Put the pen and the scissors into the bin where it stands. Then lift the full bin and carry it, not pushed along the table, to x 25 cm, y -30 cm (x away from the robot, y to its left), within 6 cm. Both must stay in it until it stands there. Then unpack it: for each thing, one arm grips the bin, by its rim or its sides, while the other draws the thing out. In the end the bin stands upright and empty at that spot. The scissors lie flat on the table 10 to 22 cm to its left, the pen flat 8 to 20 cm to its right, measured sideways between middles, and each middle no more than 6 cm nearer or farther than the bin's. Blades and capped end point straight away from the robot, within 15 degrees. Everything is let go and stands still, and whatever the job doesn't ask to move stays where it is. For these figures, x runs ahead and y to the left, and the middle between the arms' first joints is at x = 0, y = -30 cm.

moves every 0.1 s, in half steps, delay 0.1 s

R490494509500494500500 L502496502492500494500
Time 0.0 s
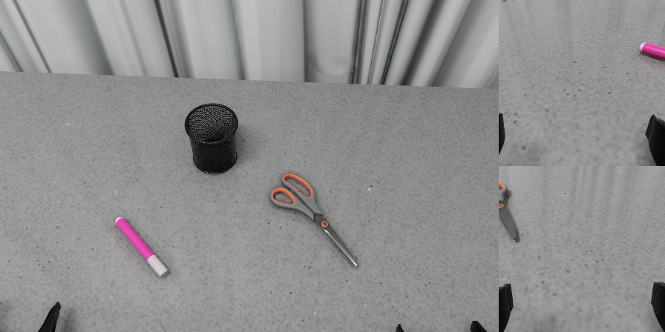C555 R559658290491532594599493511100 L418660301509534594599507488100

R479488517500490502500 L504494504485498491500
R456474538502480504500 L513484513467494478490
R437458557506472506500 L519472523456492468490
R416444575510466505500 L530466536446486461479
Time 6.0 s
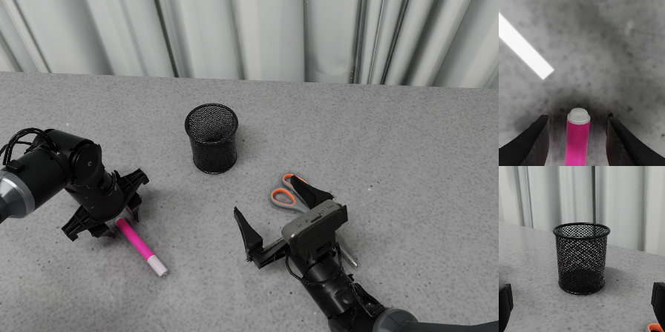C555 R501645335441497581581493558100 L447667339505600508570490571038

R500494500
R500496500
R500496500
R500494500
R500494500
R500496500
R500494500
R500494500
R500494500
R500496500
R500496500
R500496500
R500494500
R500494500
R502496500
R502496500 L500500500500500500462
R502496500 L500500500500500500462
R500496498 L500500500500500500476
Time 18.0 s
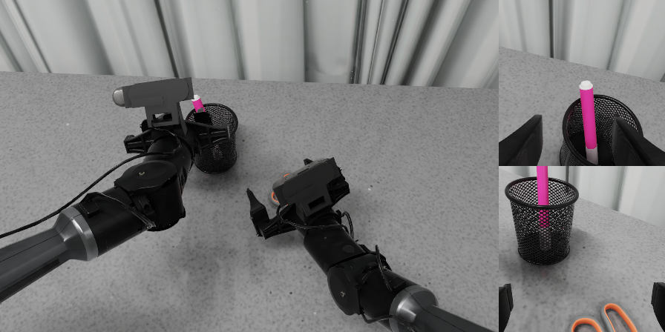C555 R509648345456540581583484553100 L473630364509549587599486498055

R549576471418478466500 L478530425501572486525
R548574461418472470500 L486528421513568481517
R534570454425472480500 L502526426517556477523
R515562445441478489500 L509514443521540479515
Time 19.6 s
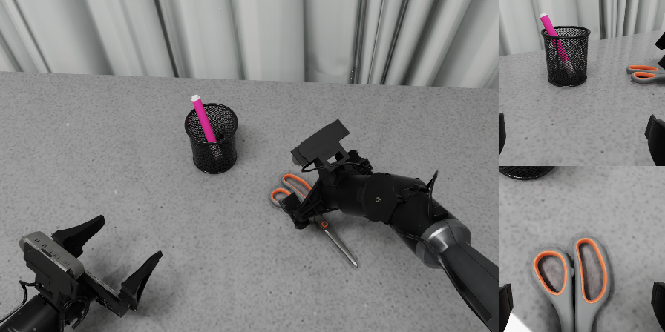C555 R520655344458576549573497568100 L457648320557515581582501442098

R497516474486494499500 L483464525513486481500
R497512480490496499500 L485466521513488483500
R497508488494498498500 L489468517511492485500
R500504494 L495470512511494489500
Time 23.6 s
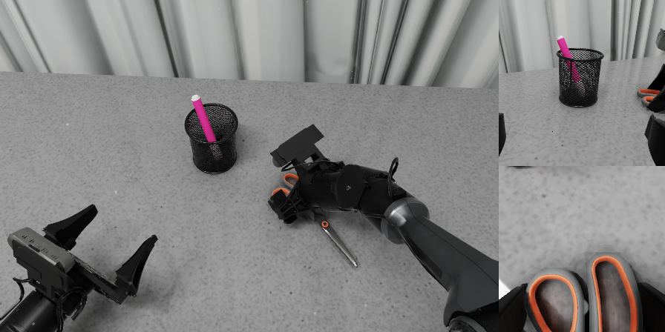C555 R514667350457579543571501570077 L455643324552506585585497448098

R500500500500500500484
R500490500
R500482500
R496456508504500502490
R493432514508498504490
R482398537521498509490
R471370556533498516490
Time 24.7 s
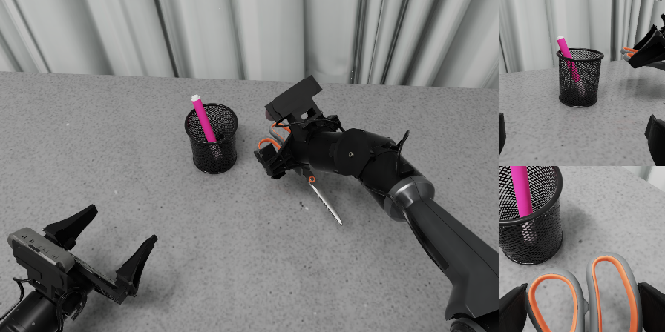C555 R505640365447557563572492569077 L455643324552506585585497448098

R454328583576526528490
R458326578576534528490
R463324566573544526490
R469318556571552524490
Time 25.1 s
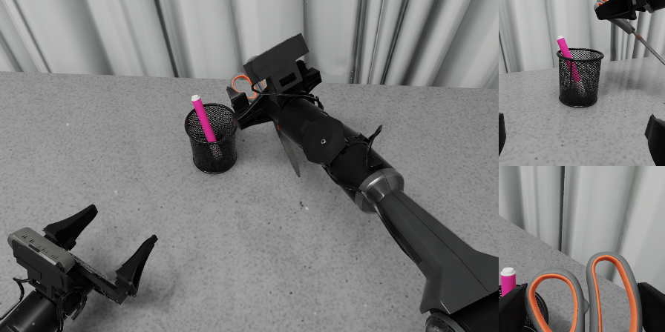C555 R494619380451521585582479553077 L455643324552506585585497448098

R474336537561560521490
R477354525553566519490
R478402505539564516490
R478438493531558512490
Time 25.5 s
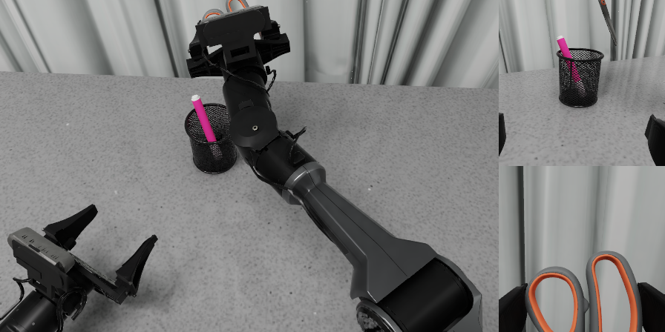C555 R485602390483491598597481515077 L455643324552506585585497448098

R485464485522544507490
R489468481518530501490
R499452480518514495490
R503434482518504493490
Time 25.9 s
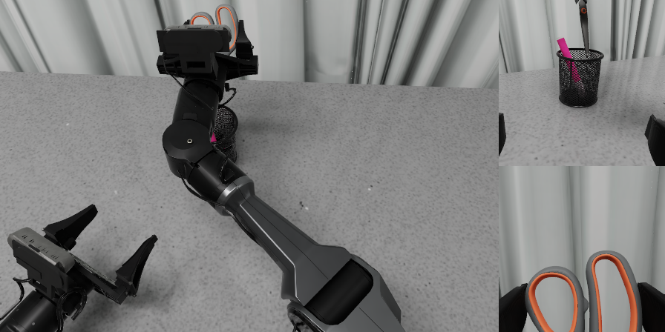C555 R481609390506490599599486492077 L455643324552506585585497448098

R503422484520498493490
R499418484520496491490
R497420484520494491490
R497422484519494489490
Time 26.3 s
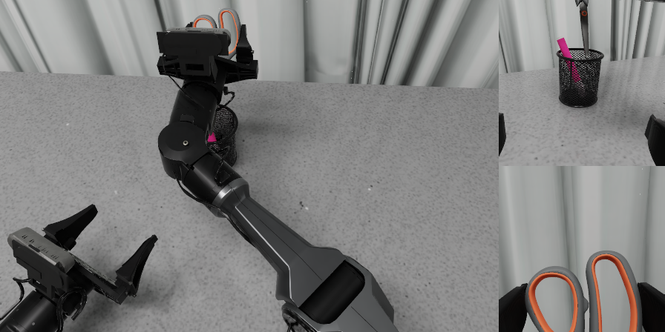C555 R482608390508489599599486491077 L455643324552506585585497448098

R495428486520494491490
R497438488516496493490
R500462492510498493490
R500482496506498496490
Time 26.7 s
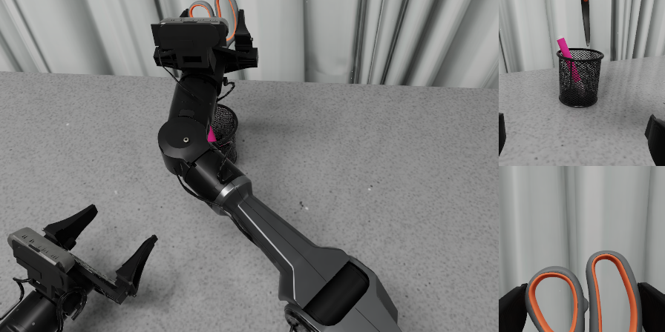C555 R481600389505482598598484492077 L455643324552506585585497448098

R502492498
R500502502
R500510504
R502510504
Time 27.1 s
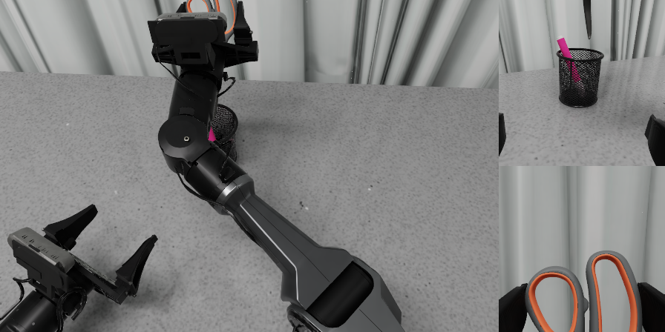C555 R481598388504480598598482493077 L455643324552506585585497448098

R502510504
R502510504
R502508504
R502506502
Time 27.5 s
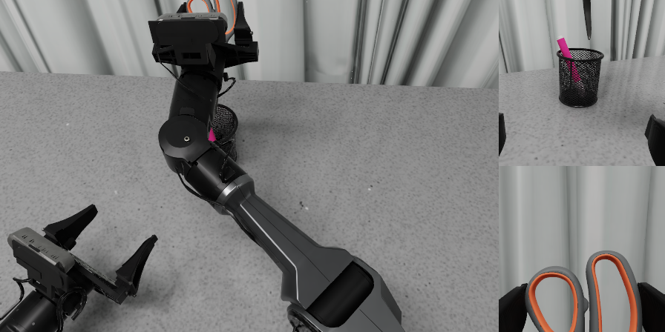C555 R481598388504480598598483493077 L455643324552506585585497448098

R500506502
R500506502
hold
hold
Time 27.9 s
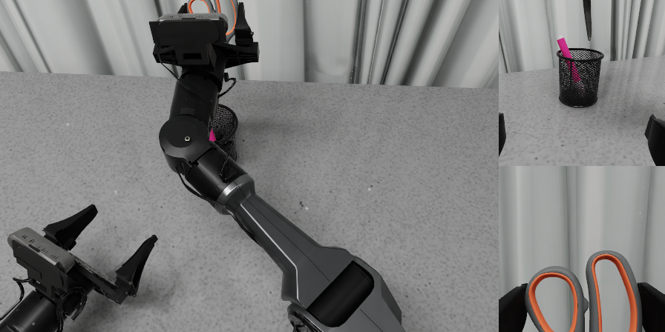C555 R482599389504480598598483493077 L455643324552506585585497448098

R500512500
R500524500
R500544498
R502548492
R505546488504504502490
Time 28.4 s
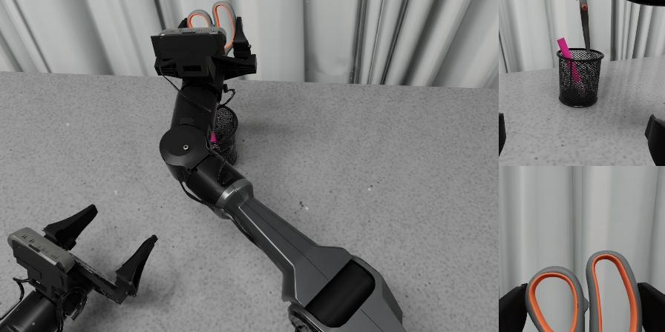C555 R480609389502484599598481495077 L455643324552506585585497448099

R505544486506504504490
R505540484508504504490
R505536482508504504490
R507528482508506504490
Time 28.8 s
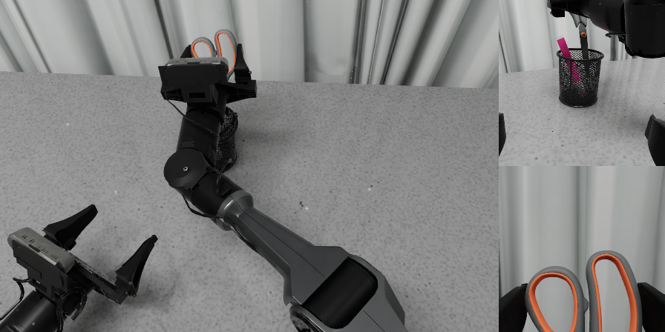C555 R481621389502484599598482495077 L455643324552506585585497448099

R507524484508506504490
R507518484508506502490
R507520486508508502490
R507514488508508502490
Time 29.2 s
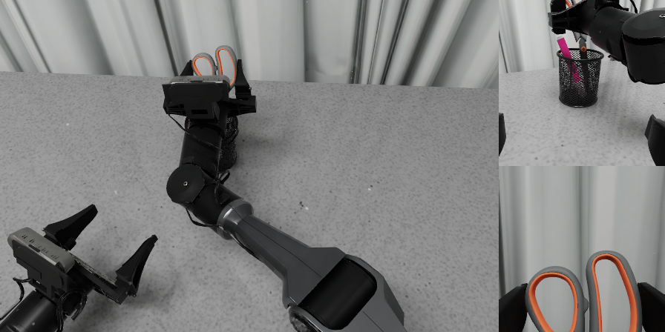C555 R480626388501484599598483496077 L455643324552506585585497448099

R509508487508508502490
R509498489506508500490
R511490489508508500490
R511488489508508500490
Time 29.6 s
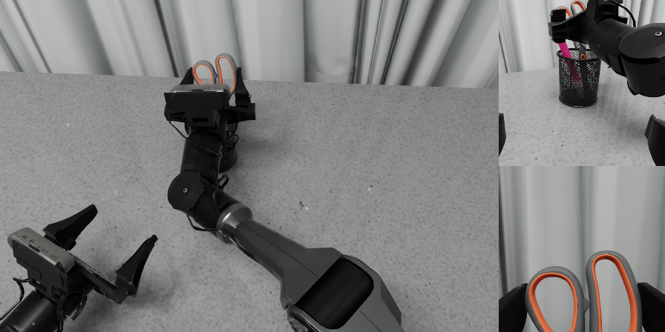C555 R480629388501484599599483496077 L455643324552506585585497448099

R511488489508508500490
R511486489506510500490
R511484489506510500490
R509486489506508502490
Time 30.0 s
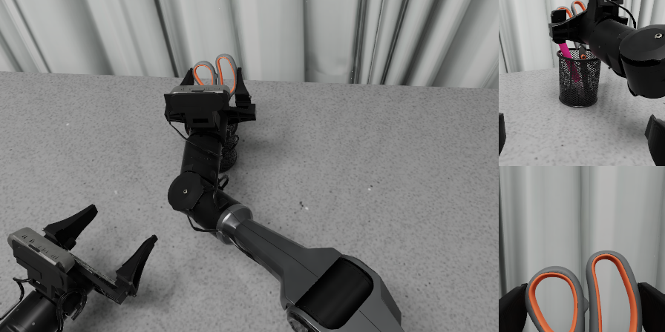C555 R481628387502483598598483495077 L455643324552506585585497448099

R506490494504506502490
R504494498
R502496500
hold
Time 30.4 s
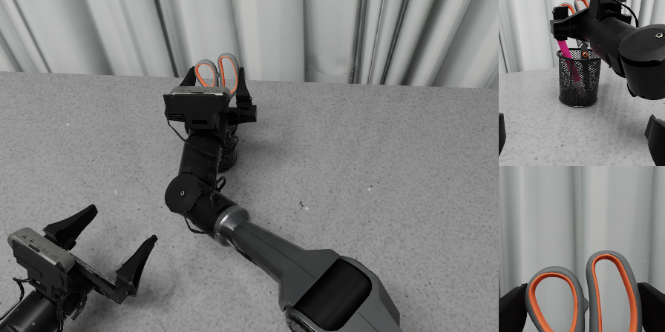C555 R481627386505481598598484492077 L455643324552506585585497448099

hold
hold
hold
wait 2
R500500500500498500524
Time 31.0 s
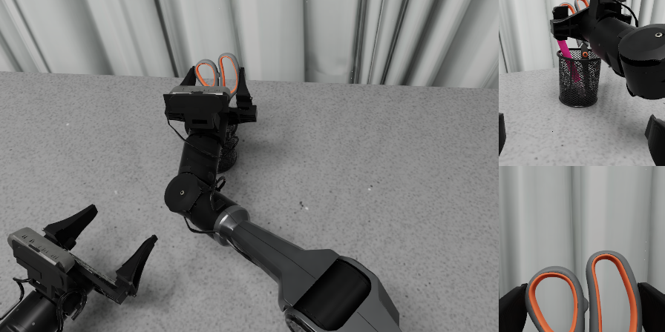C555 R481627386505481598598483492077 L455643324552506585585497448099

R500500500500498500524
R500500500500498500518
hold
hold
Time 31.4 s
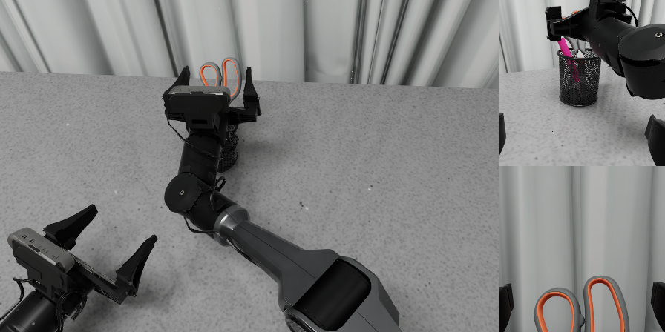C555 R481627386505481598598483492100 L455643324552506585585497448099

hold
hold
R495498486498500498500
R495498474496500498500
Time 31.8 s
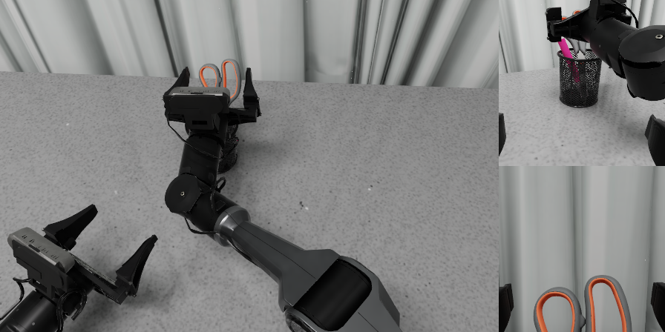C555 R481627386504481598598483492100 L455643324552506585585497448099

R493498448490500495500
R492500426486498495500
R496506428488486495500 L508494504496502500500
R499512442492474498500 L518488507492506498500
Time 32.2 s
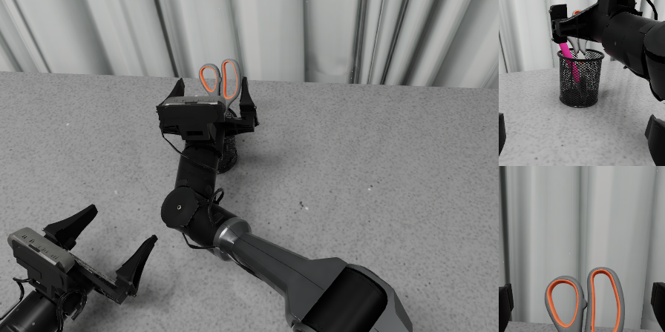C555 R479626375499487599598479498100 L456643324552506585585497448099

R500530466490456503500 L539470510484510497500
R501546482488442507500 L557456511476514495500
R505554488482438507500 L568442506466516496500
R511558487476440507500 L570438504460514498500
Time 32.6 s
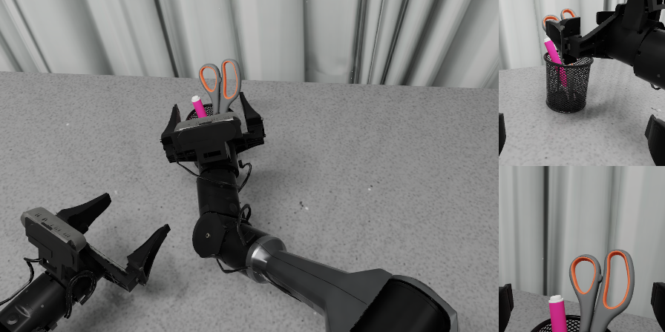C555 R479631368470493595594482529100 L464637327558514580582489443099

R517558481472450503500 L568432494458512502500
R521560477468456502500 L565430489456508504500
R527570481466468498500 L561424481454504506500
R533578486464474496500 L559420477454500506500
